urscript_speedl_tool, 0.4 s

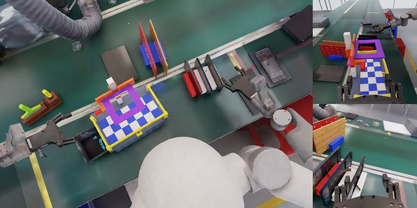R 308 910 401, -56 22 80, 78 -20 60, 65. L -270 752 155, 82 26 50, 52 -1 -85, 67. Camera 1037, 0 96 29, 100 0 0

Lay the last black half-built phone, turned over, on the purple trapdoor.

speedl(in_tool([0.055, 0.095, 0.039, 0.47, -0.35, -0.41]), a=5) # right
rq_move(15) # right
speedl(in_tool([0.000, 0.000, 0.000, 0.00, 0.00, 0.00]), a=5) # left
rq_move(11) # left
